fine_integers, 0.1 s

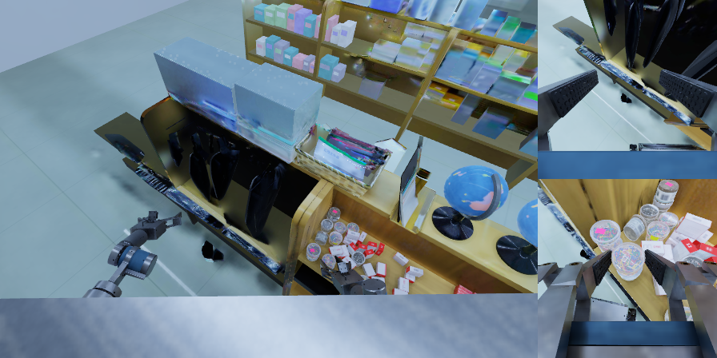R 423 -244 80, 69 14 -71, 21 -98 0, 54. L 570 399 210, 73 1 -68, 2 -100 0, 92. Base. Camera 51 -3 1103, 61 0 -79, -1 -100 -1
42257,-24424,7999,-28249,-2987,-11542,5427,56959,39891,20990,-28765,-300,-12502,9201,0,0,0

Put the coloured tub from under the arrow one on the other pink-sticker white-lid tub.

42162,-24578,7573,-28249,-2990,-11541,7700,56959,39905,21016,-28769,-300,-12483,9200,-1,3,-1
